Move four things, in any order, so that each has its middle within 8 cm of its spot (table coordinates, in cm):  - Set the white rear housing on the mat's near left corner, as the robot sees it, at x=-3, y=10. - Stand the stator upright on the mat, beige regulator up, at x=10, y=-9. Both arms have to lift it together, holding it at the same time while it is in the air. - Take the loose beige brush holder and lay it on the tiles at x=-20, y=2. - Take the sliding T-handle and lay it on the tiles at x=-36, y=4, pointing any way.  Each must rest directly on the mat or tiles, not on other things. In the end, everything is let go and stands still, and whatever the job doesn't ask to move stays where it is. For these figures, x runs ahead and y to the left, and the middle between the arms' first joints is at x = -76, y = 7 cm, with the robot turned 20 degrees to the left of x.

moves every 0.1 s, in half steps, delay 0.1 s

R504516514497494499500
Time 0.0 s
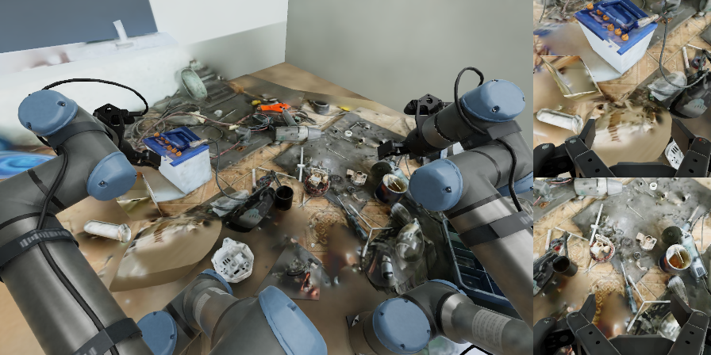C547 R595619381497586550600501504088 L413622372498587549600500504088

R508532525497488497500
R516564550493476494500
R520582563491468495500
R525602583488460492500
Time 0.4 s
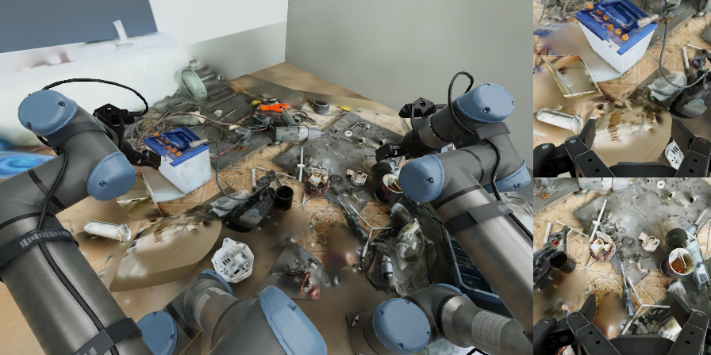C547 R597629388493588547598498517088 L413622372498587549600500504088

R527608586488458492500
R529614590487456490500
R528614588488456492500
R529612590488456492500
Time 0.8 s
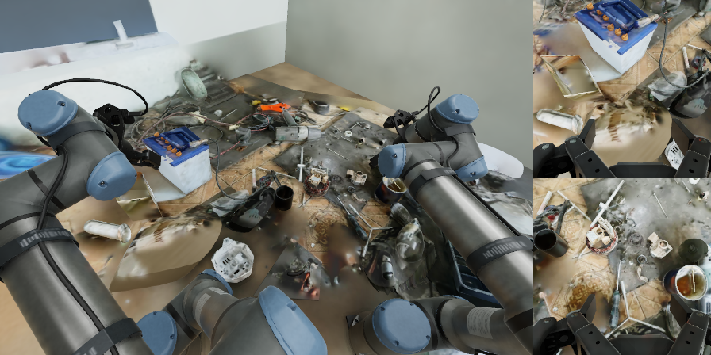C547 R602649404487592537590496544088 L413622372498587549600500504088

R529612590488456492500
R529612590488456492500
R529612590490456491500
R531612591490456491500
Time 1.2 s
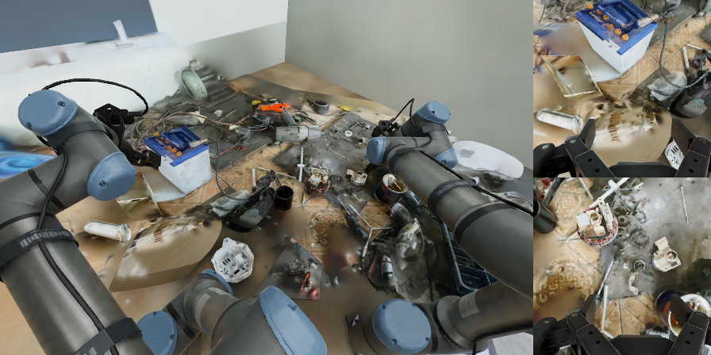C547 R607670421483595525573495568088 L413622372498587549600500504088

R531612591488456492500
R529612590488458492500
R529612590488460492500
R530608587491466493500
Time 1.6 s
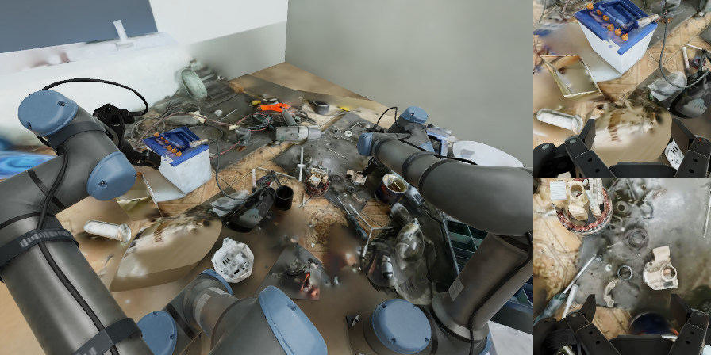C547 R612690438483598513552498586088 L413622372498587549600500504088

R531604585491470495500
R523584566494480496500
R518564553497488497500
R509532527
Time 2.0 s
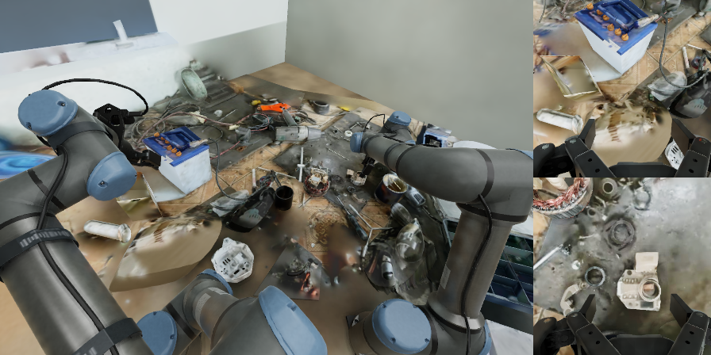C547 R617706451484598507539500592088 L413622372498587549600500504088

R505514513
hold
hold
R502518499500502500500
R499536498500506500500
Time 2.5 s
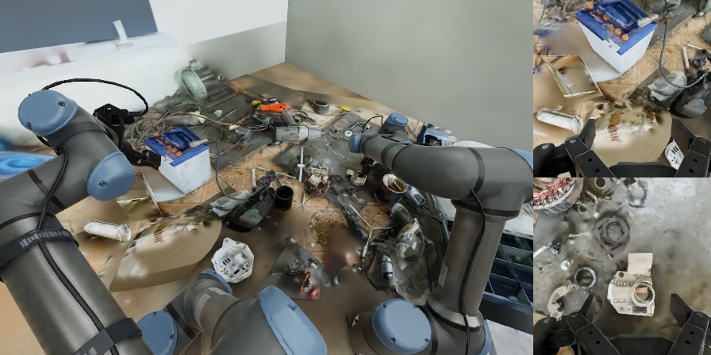C547 R617708453484598507538500592088 L413622372498587549600500504088

R498550496
R497550499
R496542500
R496536500
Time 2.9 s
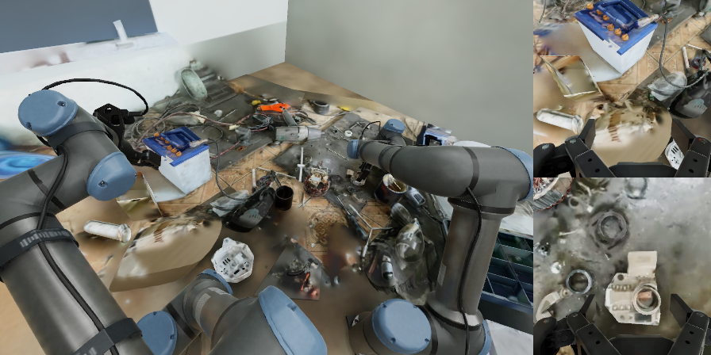C547 R617717452484598507541500591088 L413622372498587549600500504088

R496528500
R498526501
R498516501
R497508499
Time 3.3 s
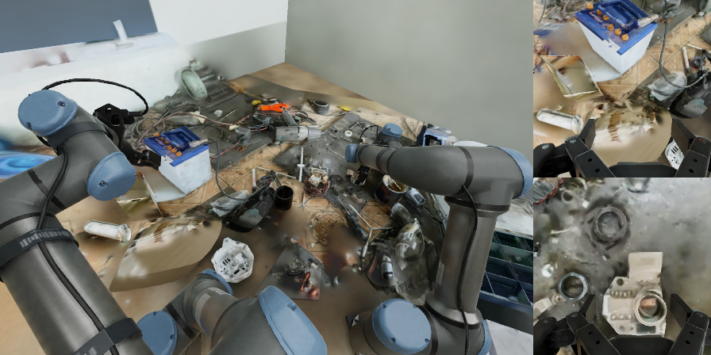C547 R617721453484598507541500591088 L413622372498587549600500504088

R497504499500500500460
R497504499500500500460
R500502500500500500460
R499502498500500500460
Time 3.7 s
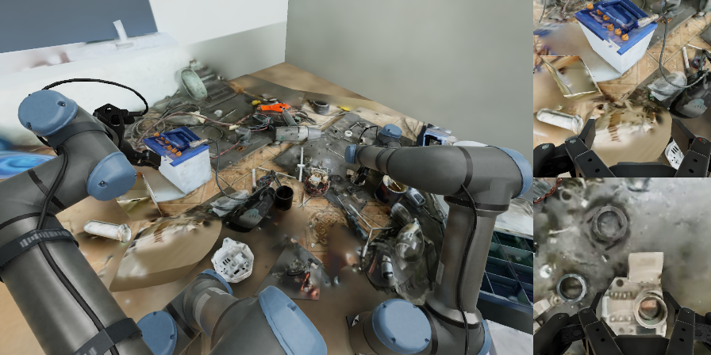C547 R617721453484598507541500591073 L413622372498587549600500504088

R499494498500500500460
R499484498500500500460
R500478500
R500472504
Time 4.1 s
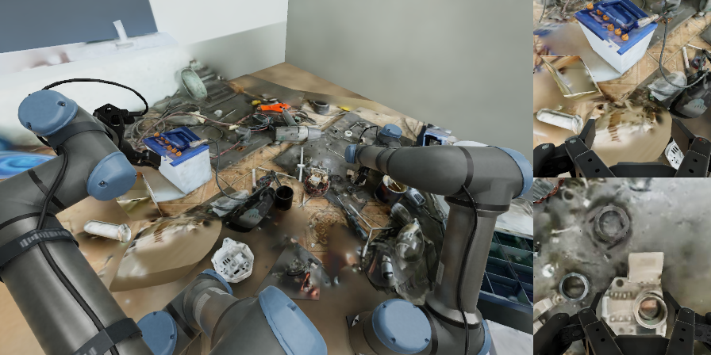C547 R617720452484599507541500591073 L413622372498587549600500504088

R500482504
R499488503
R501494502
R501494502
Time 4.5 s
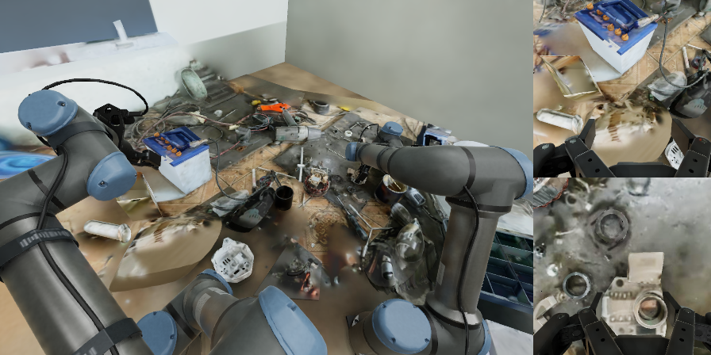C547 R617718452484599507541500591073 L413622372498587549600500504088

R501494502
R501496502
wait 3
R493478494
R486460486
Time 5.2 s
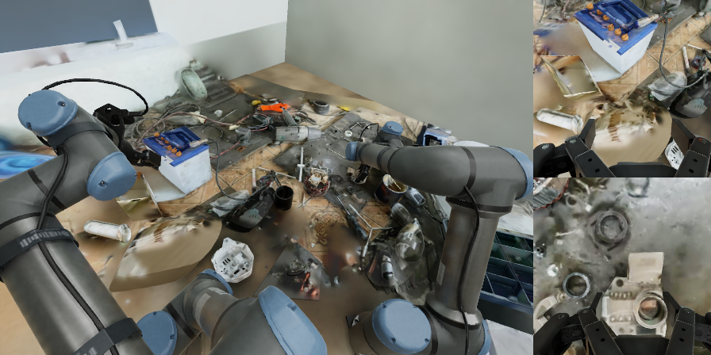C547 R617716452484598507541500591073 L413622372498587549600500504088

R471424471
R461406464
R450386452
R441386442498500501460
